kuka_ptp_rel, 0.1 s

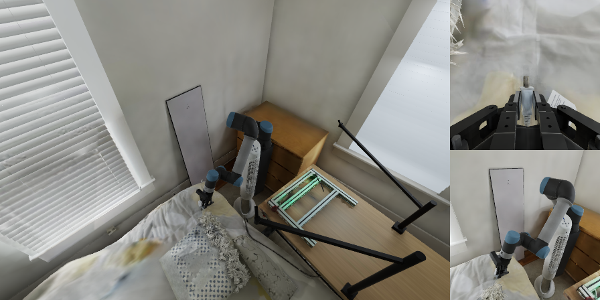R joints 26 -140 -83 -26 -275 13, 784 205 735, 37 8 -93, 20 -98 0, 16. Camera 1125 927 2120, -41 -56 -72, -81 59 0

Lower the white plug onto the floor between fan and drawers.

GRIP(0.0)
